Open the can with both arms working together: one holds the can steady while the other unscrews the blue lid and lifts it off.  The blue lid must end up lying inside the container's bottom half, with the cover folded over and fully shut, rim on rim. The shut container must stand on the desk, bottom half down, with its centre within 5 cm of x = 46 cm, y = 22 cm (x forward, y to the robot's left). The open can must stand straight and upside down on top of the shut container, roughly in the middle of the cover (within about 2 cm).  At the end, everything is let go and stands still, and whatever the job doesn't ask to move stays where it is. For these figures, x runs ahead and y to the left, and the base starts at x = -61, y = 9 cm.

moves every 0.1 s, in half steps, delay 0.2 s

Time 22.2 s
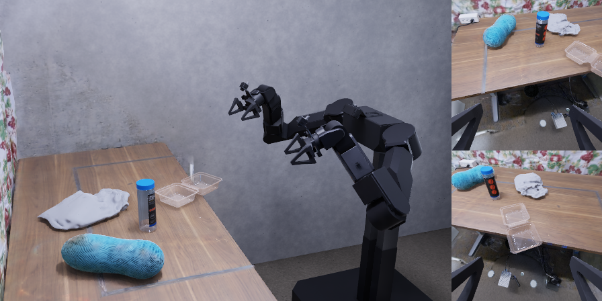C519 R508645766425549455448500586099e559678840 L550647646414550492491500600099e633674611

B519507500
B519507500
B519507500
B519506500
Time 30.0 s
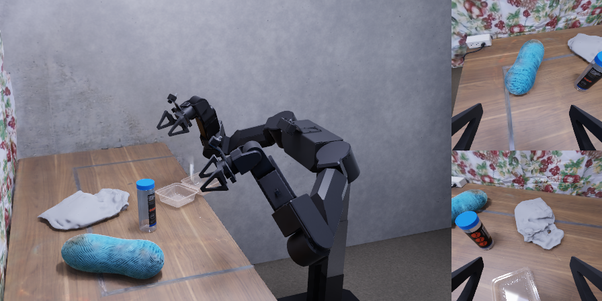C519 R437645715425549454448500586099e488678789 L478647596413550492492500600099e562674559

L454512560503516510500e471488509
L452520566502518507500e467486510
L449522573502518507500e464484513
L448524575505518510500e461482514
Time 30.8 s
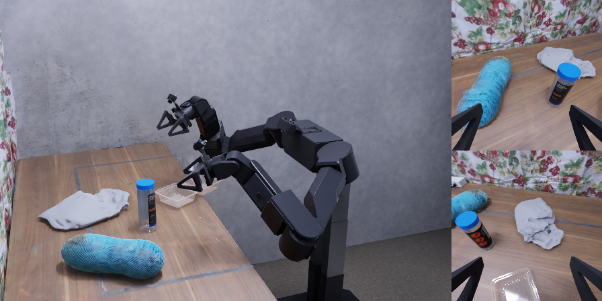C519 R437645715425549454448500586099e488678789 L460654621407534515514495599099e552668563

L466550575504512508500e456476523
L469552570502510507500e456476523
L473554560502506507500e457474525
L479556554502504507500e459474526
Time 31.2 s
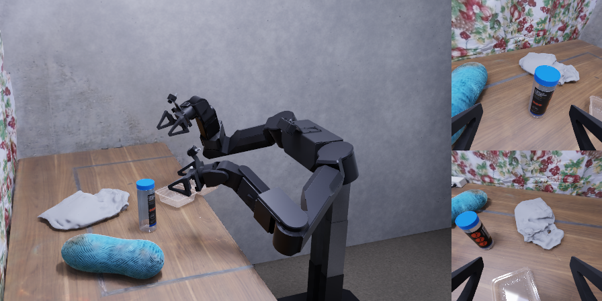C519 R437645715425549454448500586099e488678789 L454662634406526524523492597099e545665566

L484558545500504506500e462476525
L487556538497502508500e464476525
L489554526495500507500e466476526
L494552523495500507500e468476525
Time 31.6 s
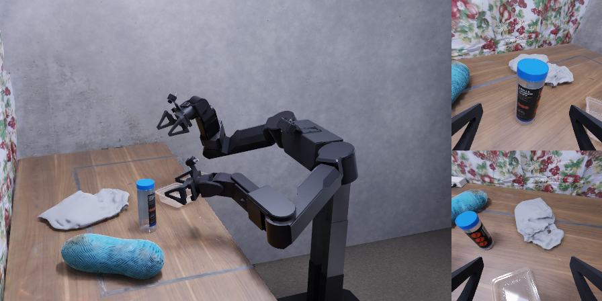C519 R437645715425549454448500586099e488678789 L450674645405517527526491596099e536660571

L495544515495498509500e471480524
L496542511494498506500e473482522
L498536506494498506500e476482521
L499528504492498506500e481484519
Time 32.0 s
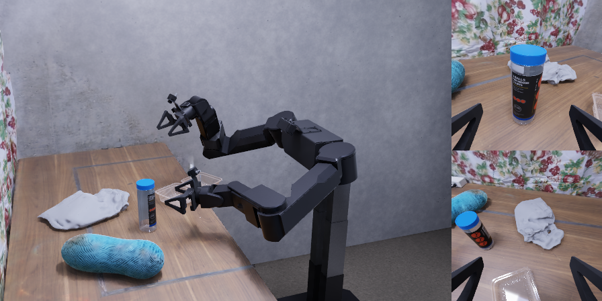C519 R437645715425549454448500586099e488678789 L449683649404511526525494597099e531656575

L497522501494498504500e484486516
L497514503e487488512
L497508501496500501500e491490507
L495500502e494494506
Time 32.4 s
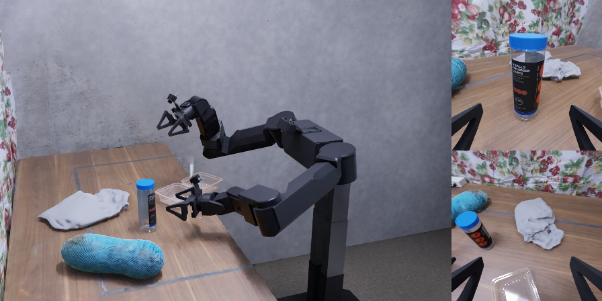C519 R437645715425549454448500586099e488678789 L450689649403508524524498597099e528654578

L496496505
L496496505
L497496503
L496496505
L497496503
L497496501
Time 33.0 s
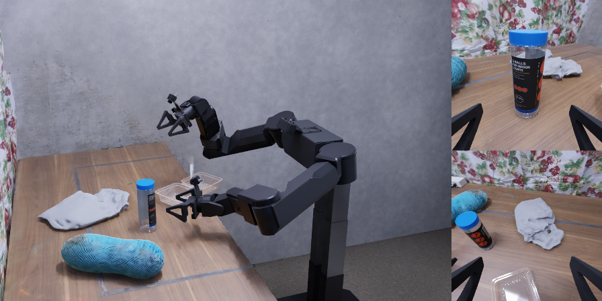C519 R437645715425549454448500586099e488678789 L450690649403508524524499597099e527654578

hold
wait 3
R507494479499490496500 L477520505501500504500
R516490461497482490500 L456538512501500509500
R513482458494482492500e484470492 L450552510502498507500
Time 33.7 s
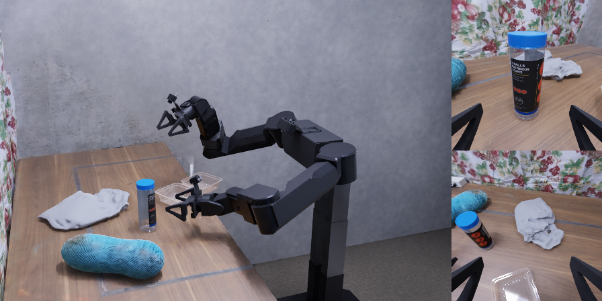C519 R438646714427550454447501585099e488677788 L448689649403507524524500597099e526654579

R512480453494480492500e483460494 L450560510
R511484455498480489500 L440550507501496503500
R505484468497486490500 L449534506
R508482458494482492495 L454530505
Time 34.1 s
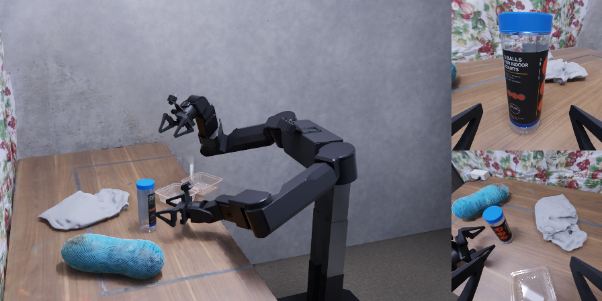C519 R442645705439554442435508575099e485674786 L438696652403502525525500597099e522659585

R514484454495478490495e486464493 L456522504
R509480461494482492500e489454501 L458514505
R497486490 L477512505
R497492490499496496500 L482514502
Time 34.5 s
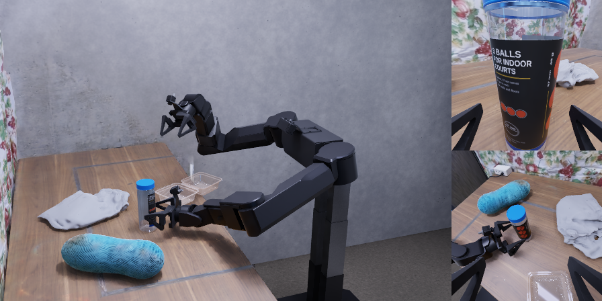C519 R446643696453555431425516564094e483671783 L430699654403500524524500597099e518662591

R500494483500494494500e498466506 L483516505
R500488481498492495500e499458510 L483516507
R498488493501496498500 L487514508
R495492496499498497500 L488514504
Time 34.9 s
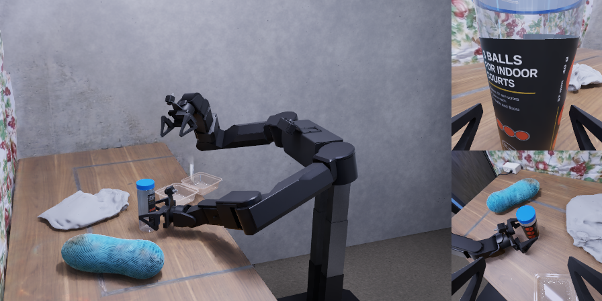C519 R447642691460556428421519558094e481666783 L424700654403500524524501597099e515662594

R500494487499496497500e501466509 L488514504
R501492485499494496500e502458511 L490514505
R496490499503498499500 L490514505
R493490502 L496514505503500499460
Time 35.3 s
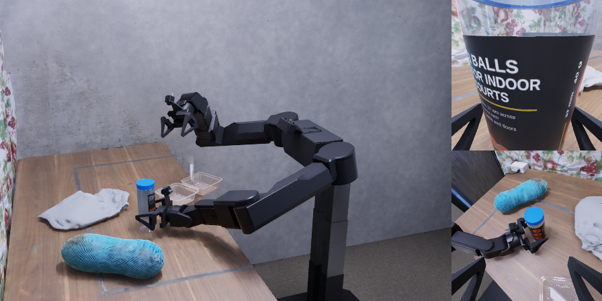C519 R449641688465556425419522554094e481662783 L422700655403500524524501597099e514663596

R494496500 L501512503503500499460
R496496501 L503514503503500499460
R496496501e502488505 L503512503503500499460
R496496501 L503512503503500499460
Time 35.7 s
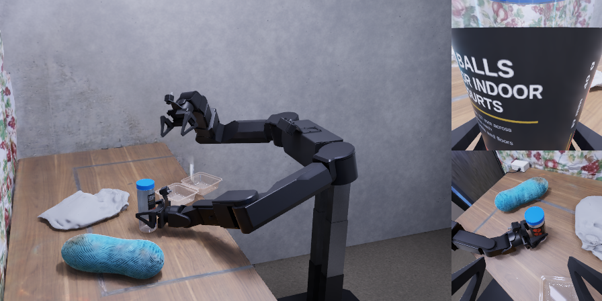C519 R448641688466557425419522554094e481659784 L420701655403500524524501597062e514663597

R494494506 L505512504503500497460
R494494504 L505512504501502496460
R497496501 L505510504
R499496502 L504508501
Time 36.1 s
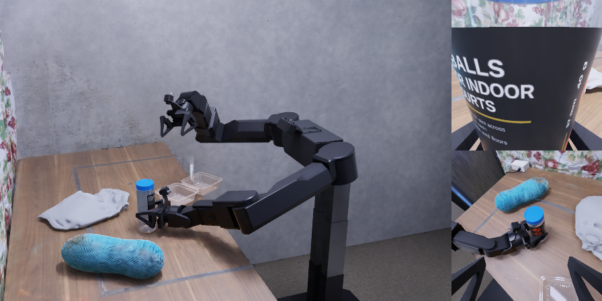C519 R448641688466557425419522554094e481658785 L420701655403499523523500597060e514663597

L504508501
L504508501
L503508499
L503508499
